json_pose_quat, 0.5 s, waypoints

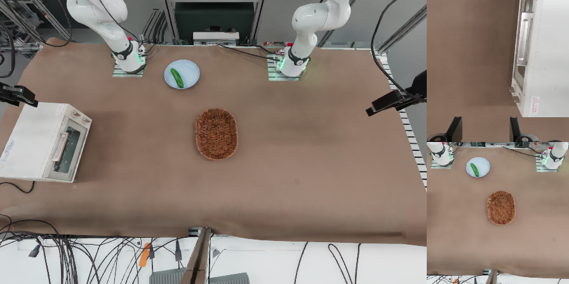R 561 -40 464, -14 -13 -98, 1 -99 13, 47. Camera 843 543 923, -32 -1 -95, 0 100 0
{"arm": {"position": [0.561, -0.040, 0.464], "rotation": [0.067, 0.995, 0.000, -0.069], "gripper": 0.047}}

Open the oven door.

{"arm": {"position": [0.586, -0.054, 0.331], "rotation": [0.378, 0.925, -0.012, -0.042], "gripper": 0.038}}
